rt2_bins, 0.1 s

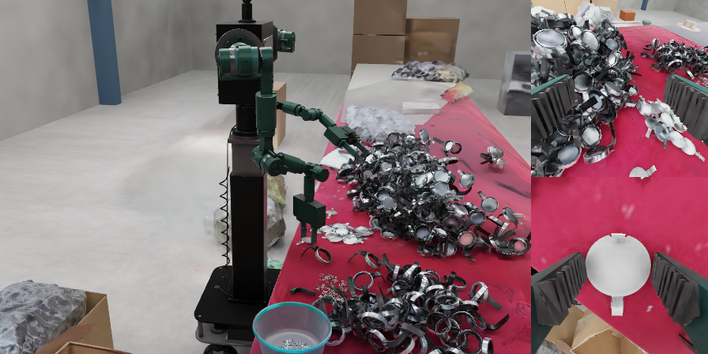R 245 -113 19, 2 3 -100, 69 -73 -1, 55. L 444 207 292, 66 -62 -42, -63 -76 14, 80. Base. Camera 317 -1899 928, -13 93 -34, 99 14 0

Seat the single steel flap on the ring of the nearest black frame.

0 128 128 128 128 128 128 211 128 128 128 128 128 128 18 128 128 128
